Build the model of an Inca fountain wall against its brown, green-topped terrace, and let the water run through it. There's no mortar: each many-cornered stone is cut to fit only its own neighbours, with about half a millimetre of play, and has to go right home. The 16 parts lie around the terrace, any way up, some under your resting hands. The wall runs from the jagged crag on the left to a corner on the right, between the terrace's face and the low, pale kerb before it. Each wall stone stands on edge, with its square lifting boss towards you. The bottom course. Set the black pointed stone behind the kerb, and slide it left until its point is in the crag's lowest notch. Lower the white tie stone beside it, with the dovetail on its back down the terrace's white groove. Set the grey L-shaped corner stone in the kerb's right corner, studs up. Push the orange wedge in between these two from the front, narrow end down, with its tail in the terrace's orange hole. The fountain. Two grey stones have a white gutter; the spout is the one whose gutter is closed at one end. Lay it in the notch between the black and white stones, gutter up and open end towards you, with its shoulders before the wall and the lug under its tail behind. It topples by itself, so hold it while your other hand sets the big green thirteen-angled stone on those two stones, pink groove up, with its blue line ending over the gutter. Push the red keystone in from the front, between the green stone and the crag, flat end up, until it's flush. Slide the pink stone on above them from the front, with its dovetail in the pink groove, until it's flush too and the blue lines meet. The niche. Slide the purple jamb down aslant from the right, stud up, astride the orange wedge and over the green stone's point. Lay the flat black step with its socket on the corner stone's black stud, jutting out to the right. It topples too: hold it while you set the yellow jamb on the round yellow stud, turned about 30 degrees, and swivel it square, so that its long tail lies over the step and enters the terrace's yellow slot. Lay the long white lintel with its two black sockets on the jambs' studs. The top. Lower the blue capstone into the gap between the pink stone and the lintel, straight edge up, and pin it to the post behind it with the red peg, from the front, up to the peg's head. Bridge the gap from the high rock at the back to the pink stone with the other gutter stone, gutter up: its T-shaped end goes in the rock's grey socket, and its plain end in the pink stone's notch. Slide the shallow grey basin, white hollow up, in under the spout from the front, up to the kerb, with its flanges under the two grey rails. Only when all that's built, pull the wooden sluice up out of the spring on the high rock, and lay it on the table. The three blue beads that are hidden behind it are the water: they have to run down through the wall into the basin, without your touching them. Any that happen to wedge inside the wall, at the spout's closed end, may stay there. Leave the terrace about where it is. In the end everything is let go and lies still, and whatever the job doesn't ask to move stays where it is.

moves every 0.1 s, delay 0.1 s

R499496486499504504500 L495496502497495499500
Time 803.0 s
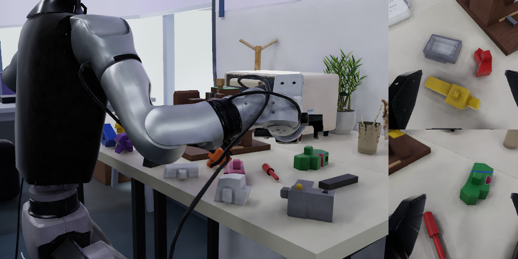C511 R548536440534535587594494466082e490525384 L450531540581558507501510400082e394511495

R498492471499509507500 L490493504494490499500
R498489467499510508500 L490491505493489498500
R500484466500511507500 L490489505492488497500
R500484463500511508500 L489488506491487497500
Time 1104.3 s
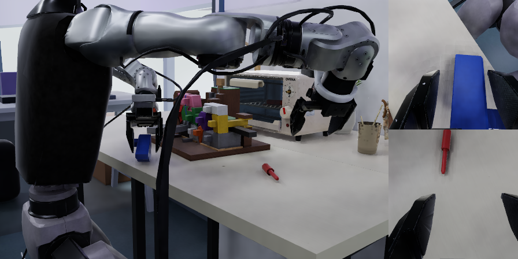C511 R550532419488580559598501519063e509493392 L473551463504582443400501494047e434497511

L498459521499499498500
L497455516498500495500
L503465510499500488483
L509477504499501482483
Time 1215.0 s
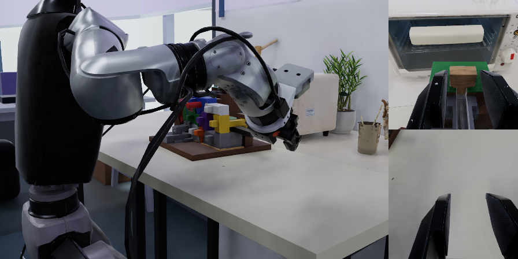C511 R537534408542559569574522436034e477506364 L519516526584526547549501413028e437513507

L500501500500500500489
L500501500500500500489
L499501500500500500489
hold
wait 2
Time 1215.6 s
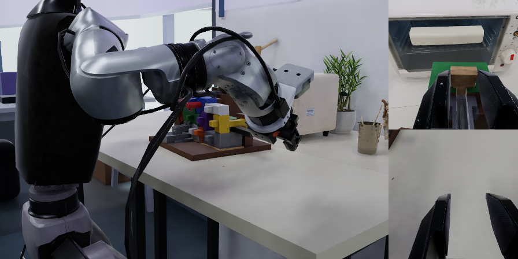C511 R537534408542559569574522436034e477506364 L519516526584526547549500413025e437513507

hold
L500497500
L500494500
L500493500
L500490500
L500487500
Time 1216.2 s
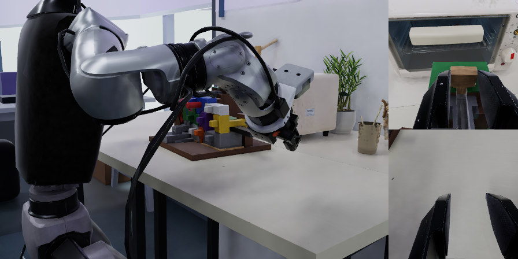C511 R537534408542559569574522436034e477506364 L519516526584526547549501413025e437512507

L500489500
L500492500
L500491500
L500491500
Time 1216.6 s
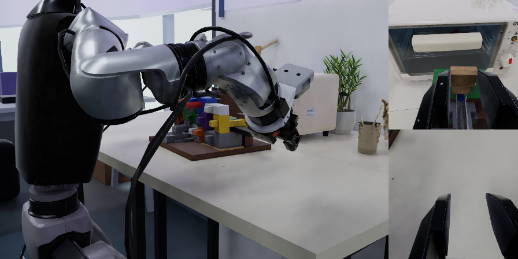C511 R537534408542559569574522436034e477506364 L519512526584526547549501413025e437511507

L500491500
L500491500
L500491500
L500494500
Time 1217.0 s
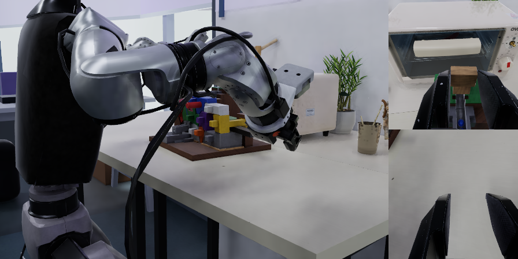C511 R537534408542559569574522436034e477506364 L519510526584526547549501413025e438510508

L500497500
L500498500
L500498500
L500498500
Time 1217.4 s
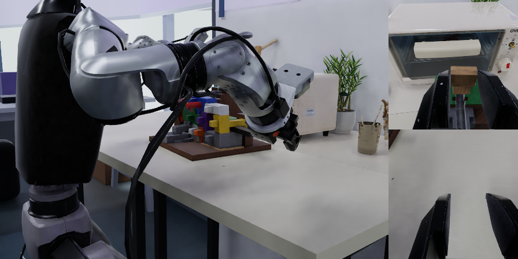C511 R537534408542559569574522436034e477506364 L519509526584526547549501413025e438509508

hold
hold
hold
hold
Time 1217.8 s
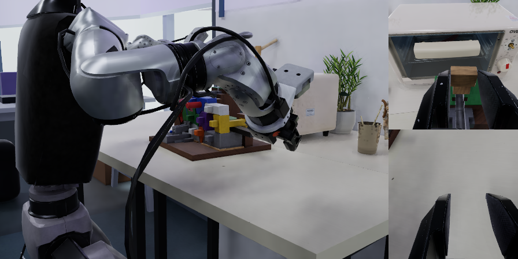C511 R537534408542559569574522436034e477506364 L519509526584526547549501413025e438509508

hold
hold
hold
hold
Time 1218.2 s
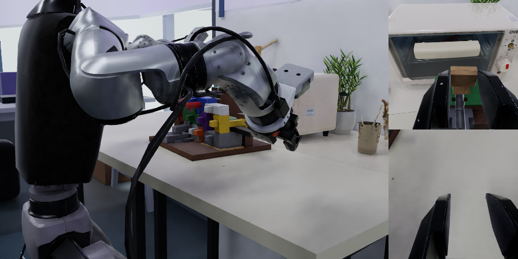C511 R537534408542559569574522436034e477506364 L519509526584526547549501413025e438509508

hold
hold
L502492497504505504490
L504485493509511507490
L502484488511515511490
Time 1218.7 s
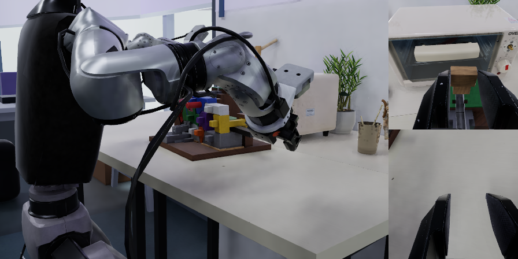C511 R537534408542559569574522436034e477506364 L520506526585525546546504411025e438507508

L500492484511516513490
L495496482510515515490
L492499479510515515490
L486505479509515516490
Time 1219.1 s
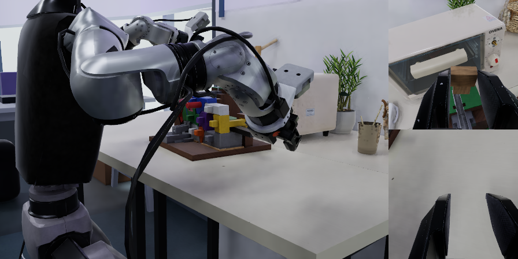C511 R537534408542559569574522436034e477506364 L519500521589531534528522407025e438498511

L482509479509515517490
L477514482508514518490
L474518483508513519490
L469523487507512520490
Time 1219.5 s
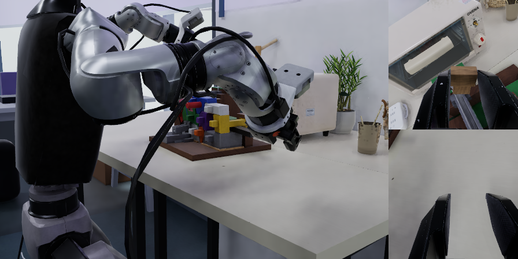C511 R537534408542559569574522436034e477506364 L512501515587544523507536407025e434492512

L467525489506511520490
L465528494505510520490
L465529497505509519490
L474523501504506514490
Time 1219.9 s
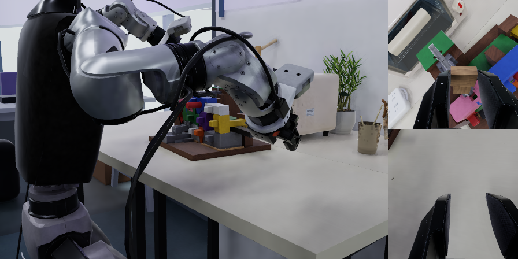C511 R537534408542559569574522436034e477506364 L499509511576563515482542411025e425487512

L475523503503504513490
L474525505503504514490
L473524507503503514490
L473525508503504514490
